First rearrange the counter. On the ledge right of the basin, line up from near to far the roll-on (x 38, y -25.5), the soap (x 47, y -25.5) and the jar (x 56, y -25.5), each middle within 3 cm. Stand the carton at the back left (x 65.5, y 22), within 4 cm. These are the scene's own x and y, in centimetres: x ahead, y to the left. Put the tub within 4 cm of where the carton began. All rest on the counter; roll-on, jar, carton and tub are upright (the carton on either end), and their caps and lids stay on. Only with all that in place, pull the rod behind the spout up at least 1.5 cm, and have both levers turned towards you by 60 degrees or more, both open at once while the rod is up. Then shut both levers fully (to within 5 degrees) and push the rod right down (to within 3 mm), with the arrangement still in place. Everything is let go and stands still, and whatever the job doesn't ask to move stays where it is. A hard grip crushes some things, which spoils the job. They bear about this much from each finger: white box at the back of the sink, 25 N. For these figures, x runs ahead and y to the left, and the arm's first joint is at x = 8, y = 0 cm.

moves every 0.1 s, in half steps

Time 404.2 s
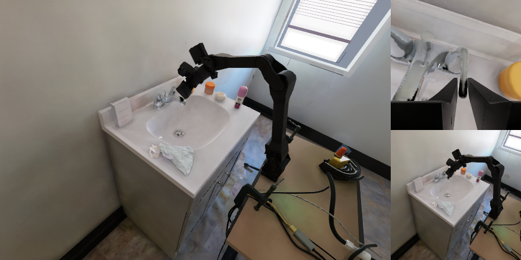C541 R498610449447577536535481592012

R508500521521472486500
R507500523521472486500
R504500522519474485500
R502498526519474485500
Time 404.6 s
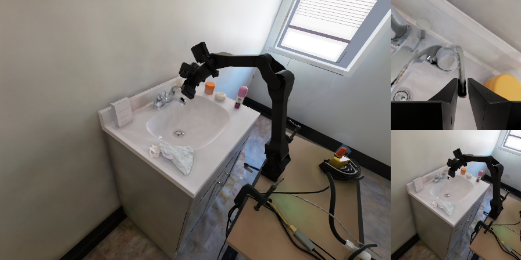C541 R499610453448577536514466593012

R499500523519472485500
R499502525519472485500
R497500524521474486500
R495500524521474486500
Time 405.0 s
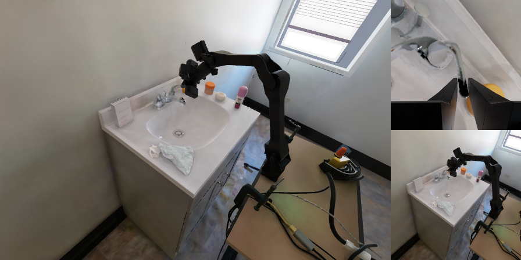C541 R499610457448578535492454588012

R493502523519472485500
R491498522519472485500
R489498522521474486500
R486498519521474486500
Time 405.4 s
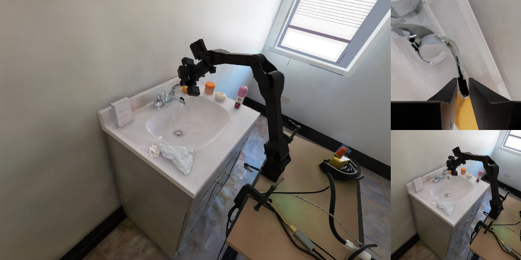C541 R497610461449578535470445578013

R484498518521472486500
R484498516519472485500
R490498512513484492500
R497496503505494497515
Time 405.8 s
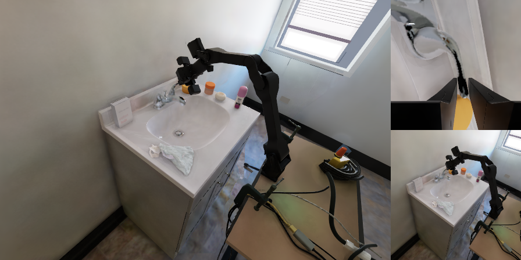C541 R495610464449579536454441566016

R503494499500500500516
R508486496500500500508
R513480492
R514476490
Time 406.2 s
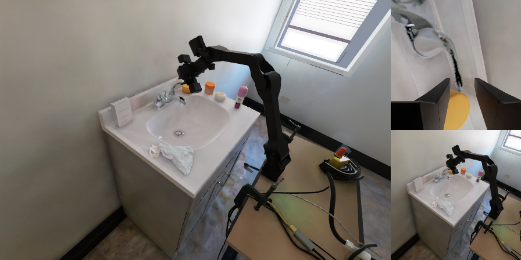C541 R496607463449578536455440566028

R516478490
R516478488
R513482492
R506492495
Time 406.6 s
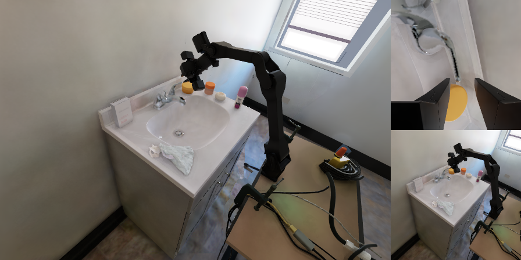C541 R499602461449578536455440566028

hold
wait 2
R497498491494510505500
R491494481488518511500
R489494474486522512500
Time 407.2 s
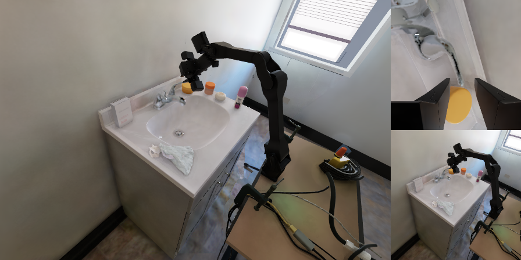C541 R498602458449578536462442572028

R491494476484522512500
R493494477484522512500
R489494476484520512500
R491494476484520512500
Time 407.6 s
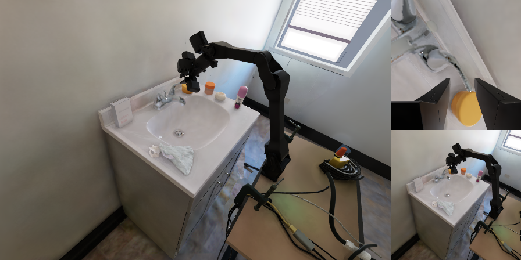C541 R496601454448578535478448583028

R491494476486522512500
R491492474484522512500
R491494474484522512500
R491492476484522512500
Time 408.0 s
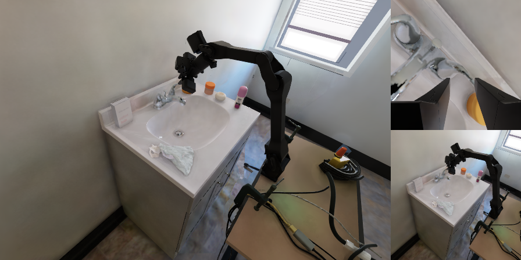C541 R494599449448578535495456590028

R490494478486522512500
R489494476486522512500
R491494474484520512500
R491492476484520512500
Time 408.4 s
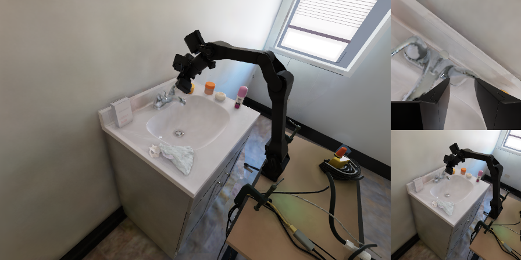C541 R492598444447577535512466593028

R493494477484522512500
R491500476484522512500
R491506476484522512500
R491510476484522512500
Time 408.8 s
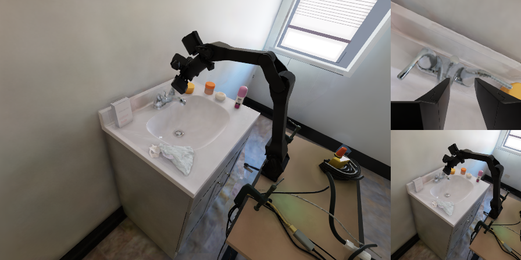C541 R490598439447577535528478593028

R491508476484522512500
R491510476484522510500
R491508476486522512500
R491508476486522512500
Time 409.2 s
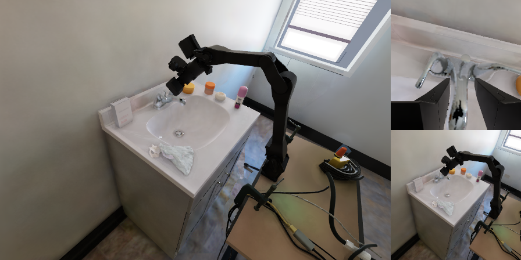C541 R488600434447577535544489589028

R489510476484520512500
R489508476484520512500
R491510476484522512500
R491510476484522512500
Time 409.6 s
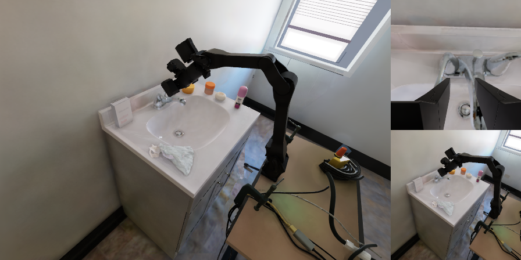C541 R486602429446577535557502582028

R491510476484522512500
R491508476484522512500
R491508476484522512500
R491510476484522510500
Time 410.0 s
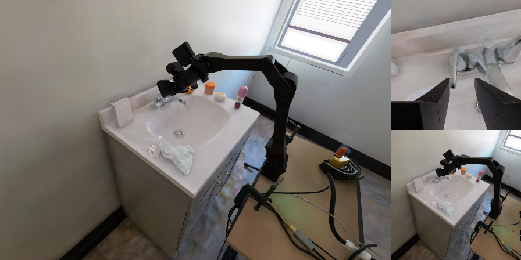C541 R484604425446577535569515571028

R490508478486522512500
R488512492491512508500
R486520506
R484522512
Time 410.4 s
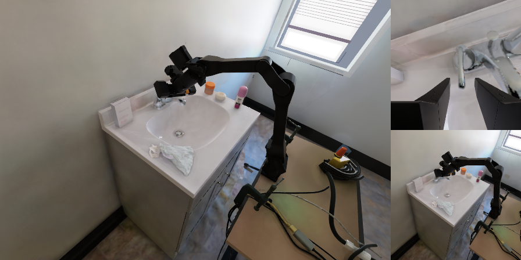C541 R482607424446576536573521565028

R484520510500500500495
R487518508500500500495
R485508500492510506490
R484502491484522512490
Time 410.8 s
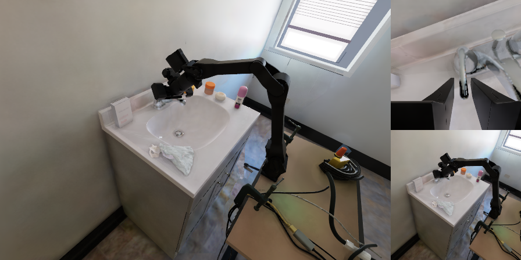C541 R479610425446576536575524561014

R481498488481528515492
R481498488481528515500
R480498492481526515500
R479498493481526515500
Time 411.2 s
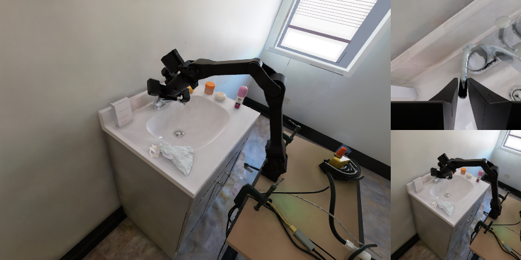C541 R476610423446576537583539541011

R478500495481526515500
R476498497481526515500
R475498499481526515500
R477496499481526515500
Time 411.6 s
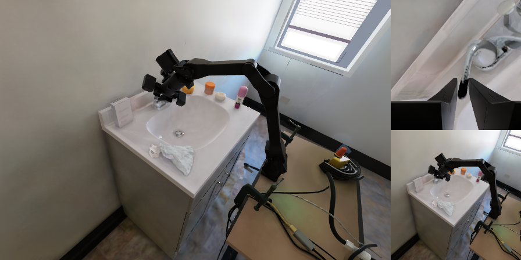C541 R471610422446576537584550519012

R479498502481526513500
R476498503481526515500
R477496506481528515500
R479496508481526515500
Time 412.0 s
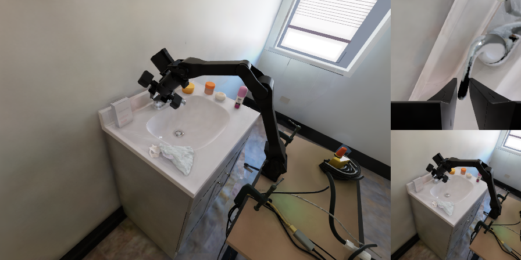C541 R467610423447576538581558496012

R480496511481526515500
R480494511481526515500
R487496508488518511500
R497492501496506505515
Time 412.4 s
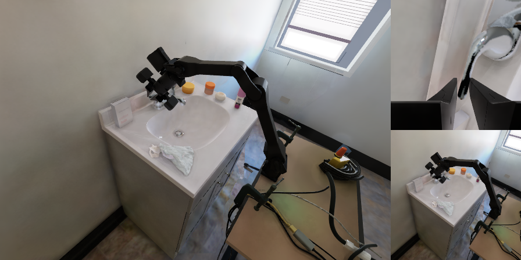C541 R465610424447576538575563478016

R501490496502498501516
R508484494500500500508
R511478491
R516476490
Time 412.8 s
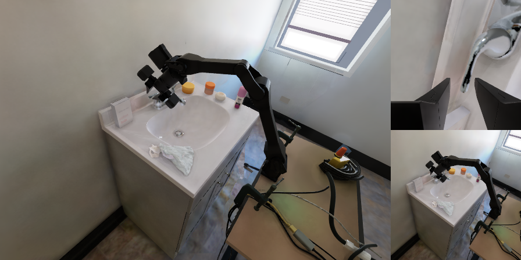C541 R466607423447576538575563479028

R516474490
R516476490
R511480491
R506492495
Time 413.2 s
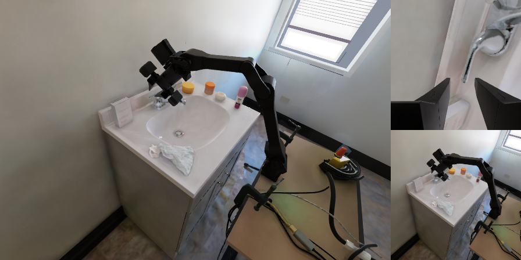C541 R468602421446575538575563479028

hold
hold
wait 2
R505500510508488494500
R509502519517474486500
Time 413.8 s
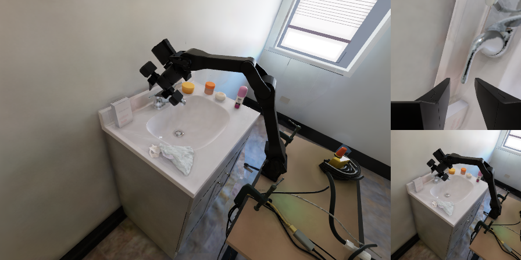C541 R469602423447576538577562485028

R511506526522468482494
R511504526522468482494
R511506524520468483500
R511506524520468483500
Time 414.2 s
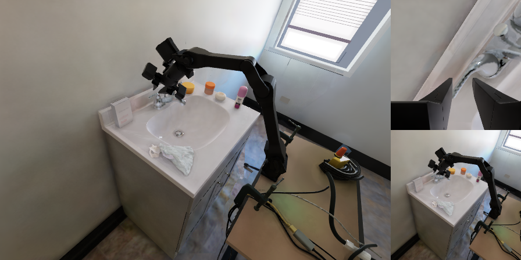C541 R472603428447576536584553511022

R511504524520468483493
R511504526520468483493
R509504524521466481500
R511504526521468481500
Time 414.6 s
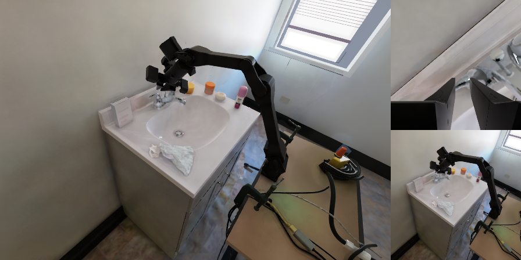C541 R474604433448578534584540537016

R511504526522468484493
R511504526522468484493
R511506524520468483500
R511504526520468483500
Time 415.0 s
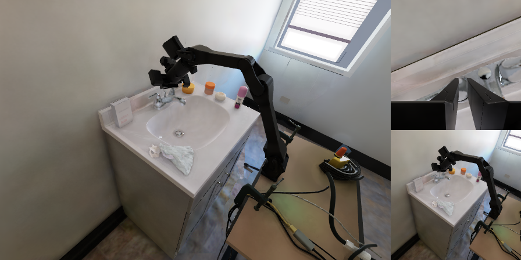C541 R476605438449579534576524560009

R511504524521468481500
R511504526521468481500
R513506525520468483491
R513504527522468484491
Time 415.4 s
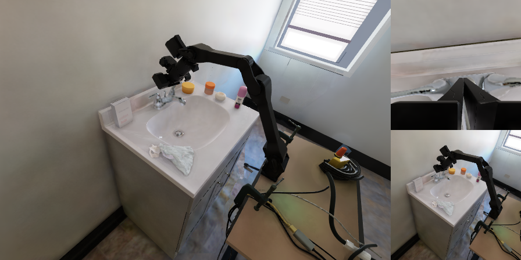C541 R478606443451580533562507578000

R505516516512480489500
R501526504503494497500
R499524497
R500520500
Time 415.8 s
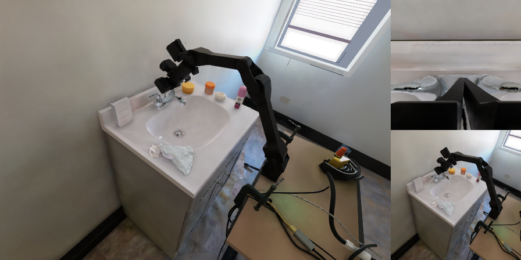C541 R479610445451581533558502582000

R498516499
R500520500
R500522500
R497522501
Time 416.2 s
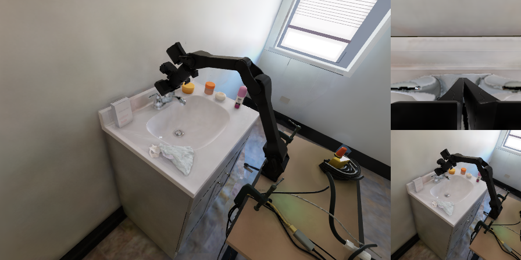C541 R479613445451581533558502582000

R499522502
R500502500
R501484498
R500472500
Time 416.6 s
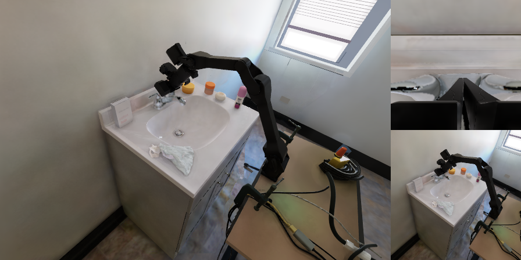C541 R479613445451581533558502582000

R500470500
R504472495500500500540
R508472494500500500540
R509472492500500500534
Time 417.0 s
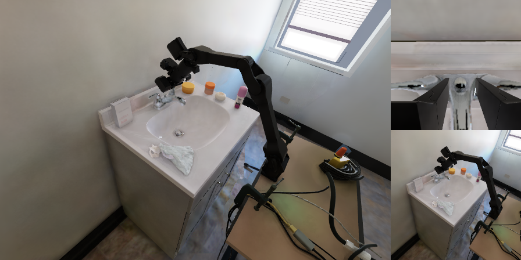C541 R480607444451581532558502582037

R508470494502500501513
R508472494
R509472492500500500540
R509470492500500500540
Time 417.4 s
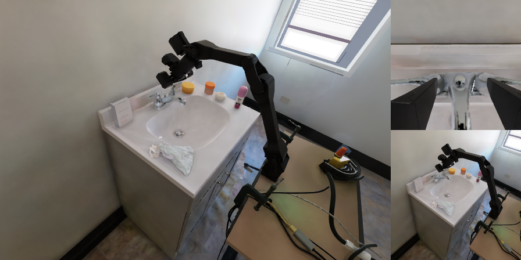C541 R481602443451581533558502582067

R509472492500500500529
R508472494500500500507
R508472494
R505482497
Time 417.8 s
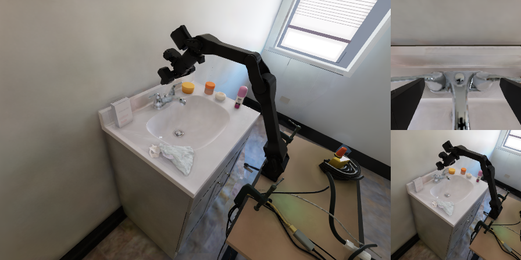C541 R483596441451581533558502582086

R503494499
hold
hold
hold
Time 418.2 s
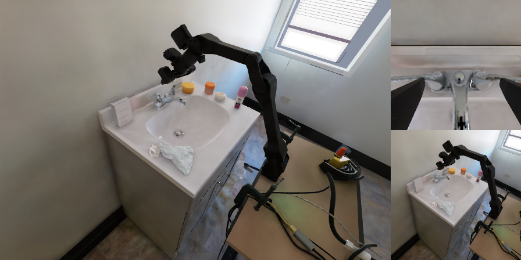C541 R483596441451581533558502582086

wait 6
R511478499
R544418493503504505500
R588350481507508511500
R626312464510510514500
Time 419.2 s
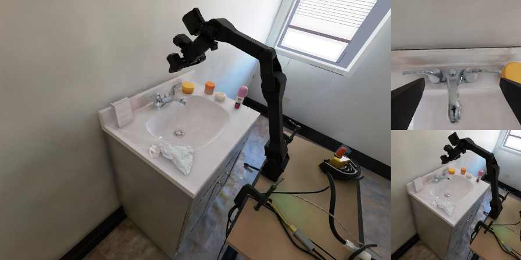C541 R494576439449578537561502579086

R643316446510510514500
R632354441509508511500
R590408455506506506500
R536466478
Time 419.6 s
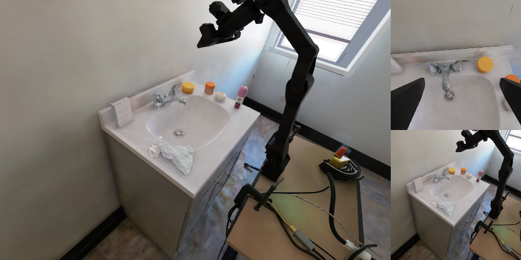C541 R516549430446572544565502576086

R508494496
hold
hold
hold
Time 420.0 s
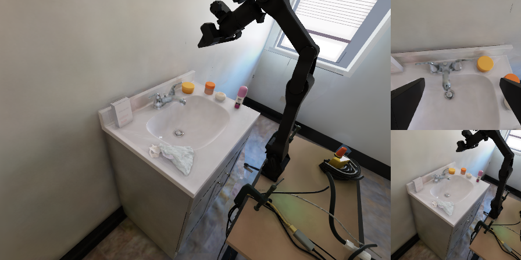C541 R516549430446572544565502576086

hold
hold
hold
hold
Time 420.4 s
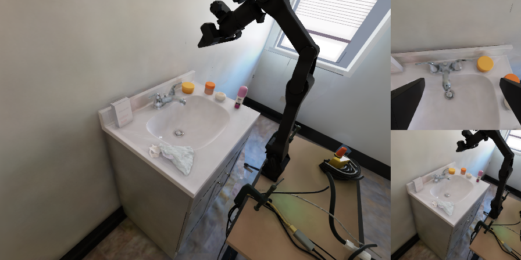C541 R516549430446572544565502576086

hold
hold
hold
hold
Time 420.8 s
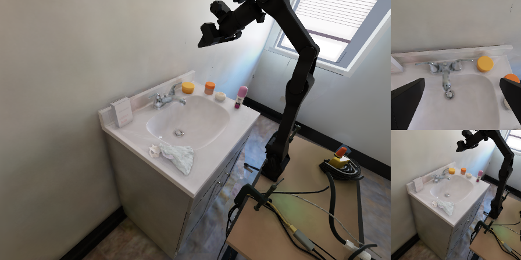C541 R516549430446572544565502576086

hold
hold
hold
hold
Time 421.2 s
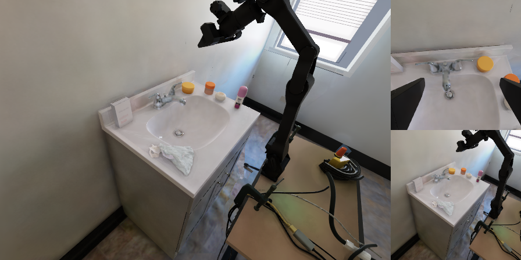C541 R516549430446572544565502576086

done
